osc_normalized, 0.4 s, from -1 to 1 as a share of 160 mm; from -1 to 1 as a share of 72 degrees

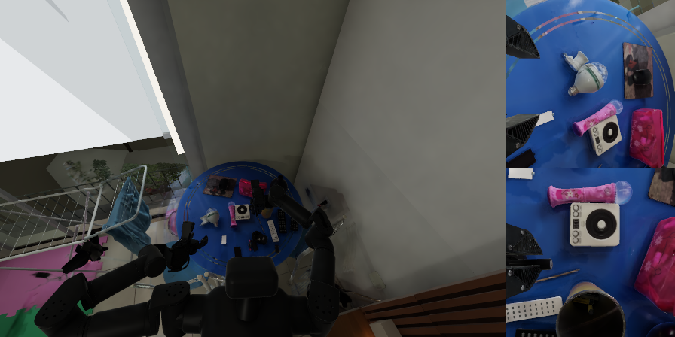R 516 -34 183, 17 3 -99, 14 -99 0, 14. L 340 269 226, 64 -11 -76, -17 -99 0, 69. Camera -54 -2 1260, 65 0 -76, 2 -100 2

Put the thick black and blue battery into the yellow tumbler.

[0.341, -0.366, 0.107, 0.009, -0.036, 0.039, 1.00, 0.000, 0.000, 0.000, 0.000, 0.000, 0.000, -0.29]
